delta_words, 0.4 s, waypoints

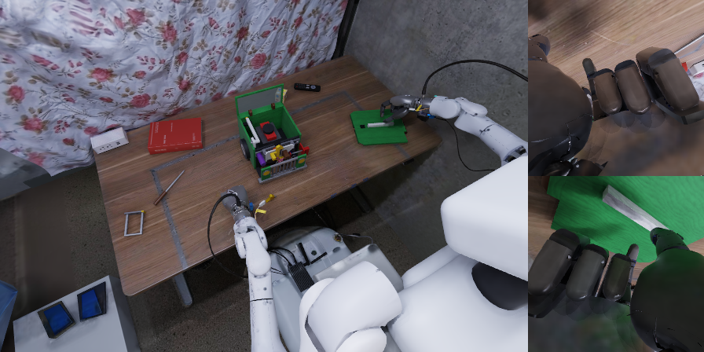R 551 898 842, -22 98 -3, 6 -1 -100, 23, tips -61 -145 231, -61 -177 229, -25 -142 141, -5 -144 132, 11 -151 128. L -78 917 432, -1 98 19, -71 -14 69, 44, tips -74 137 217, -75 194 221, -35 149 126, -22 154 116, -3 163 109. Camera 963, 0 86 51, 100 0 0

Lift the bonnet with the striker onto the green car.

R tipaway 0 open 2t501499500i500500500l500500500 L left 72 down 4 near 20 tipaway 4 ccw 9 tipright 2 open 10t499497500i498504500
